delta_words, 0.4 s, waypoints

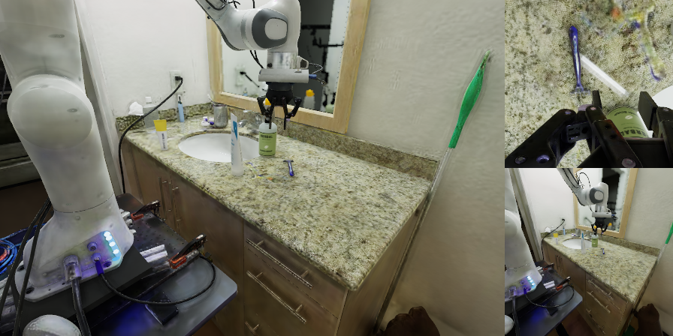R 84 230 786, -1 100 0, -99 -1 13, 42. Camera 382, 0 44 90, 100 -1 0

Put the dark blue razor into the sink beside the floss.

R right 43 down 27 near 17 ccw 3 open 1
